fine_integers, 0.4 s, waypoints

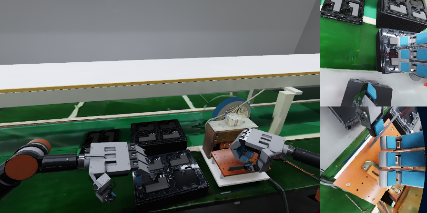R 569 -357 156, -1 0 -100, -97 -26 1, 0, tips -100 -73 130, -81 -84 114, -53 -92 99, -28 -108 95. L 438 136 193, 14 21 -97, 75 -66 -4, 77, tips -103 55 141, -120 147 144, -92 163 142, -60 173 139. Base. Camera 119 0 700, 87 0 -50, 1 -100 0
56907,-35725,15562,24877,-19132,-64,0,-9984,-7293,13043,-8141,-8383,11355,-5264,-9220,9935,-2823,-10775,9547,43831,13566,19331,-27267,-12204,-3232,7724,-10323,5455,14133,-11952,14748,14385,-9154,16336,14225,-6047,17324,13856,0,0,0

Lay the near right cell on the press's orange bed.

57226,-35666,15289,24882,-19117,-53,0,-9980,-7324,13016,-8120,-8350,11321,-5292,-9272,10013,-2835,-10800,9588,43824,13554,19312,-27270,-12207,-3230,7713,-10272,5394,14161,-11949,14743,14382,-9144,16320,14223,-6033,17298,13851,-2,-2,-3
